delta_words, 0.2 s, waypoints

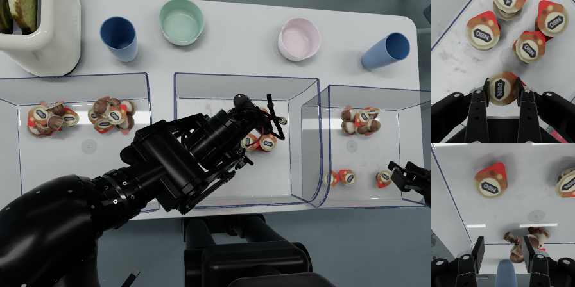R 583 611 -6, 1 86 51, -100 0 2, 49. L 127 644 53, 23 97 7, 65 -10 -75, 35. Camera 709, 16 98 8, 99 -16 0

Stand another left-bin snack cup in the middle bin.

R right 14 down 17 near 9 cw 3 open 1 L right 9 down 24 away 1 tipaway 0 close 11
